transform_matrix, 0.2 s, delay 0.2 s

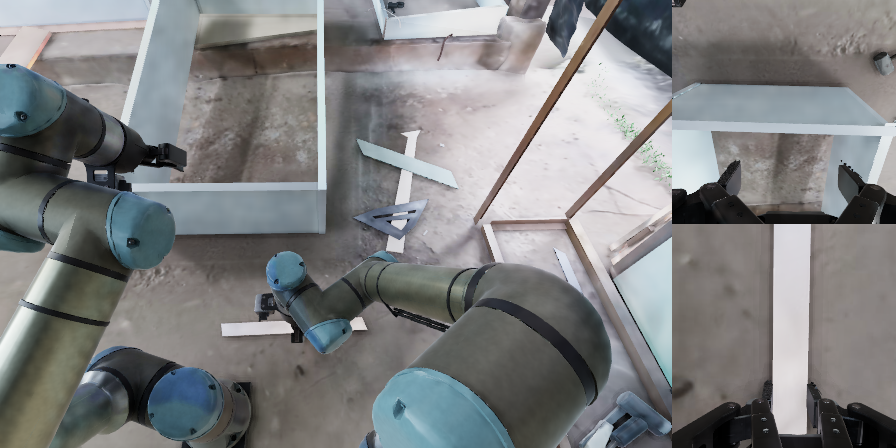R 200 65 16, 0 0 -100, 100 1 0, 33. L 377 306 428, 50 0 -86, 0 100 0, 88. Camera -105 -18 936, 56 -2 -83, -3 -100 0
right matrix: -0.010 1.000 0.000 0.200 1.000 0.010 0.000 0.065 0.000 0.000 -1.000 0.016; gripper: 0.033
left matrix: -0.864 0.001 0.504 0.377 -0.002 1.000 -0.005 0.306 -0.504 -0.005 -0.864 0.428; gripper: 0.088

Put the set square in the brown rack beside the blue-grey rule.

right matrix: -0.002 1.000 -0.002 0.204 1.000 0.002 -0.001 0.061 -0.001 -0.002 -1.000 0.042; gripper: 0.049
